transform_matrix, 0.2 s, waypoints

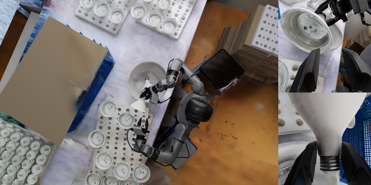R 303 32 238, 50 65 -57, 78 -4 63, 32. L 251 159 276, 13 -94 -33, -90 -25 35, 33. Camera 297 104 1504, 3 -8 -100, -94 -34 0
right matrix: -0.389 0.775 0.498 0.303 0.757 -0.039 0.652 0.032 0.525 0.631 -0.572 0.238; gripper: 0.032
left matrix: 0.405 -0.905 0.133 0.251 -0.248 -0.249 -0.936 0.159 0.880 0.346 -0.325 0.276; gripper: 0.033

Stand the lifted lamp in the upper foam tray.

right matrix: -0.389 0.775 0.498 0.303 0.757 -0.039 0.652 0.032 0.524 0.631 -0.572 0.238; gripper: 0.000
left matrix: 0.404 -0.902 0.155 0.252 -0.243 -0.269 -0.932 0.139 0.882 0.338 -0.328 0.269; gripper: 0.034
